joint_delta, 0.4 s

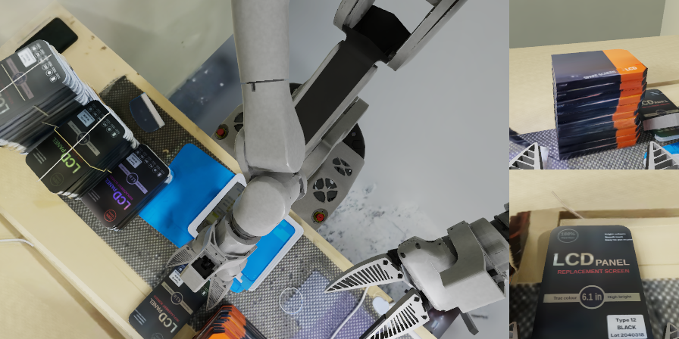R joints -10 11 -116 -35 133 -6 -44, 503 60 24, 71 -3 -71, -5 -100 -1, 109. L joints 96 18 -21 -138 -13 63 -26, 325 284 180, 87 -24 -43, -26 -96 0, 82. Base. Camera 318 77 702, -13 -11 -99, -66 75 0

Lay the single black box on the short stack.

R502501490496507500501501 L500500500500500500500502 B500500500
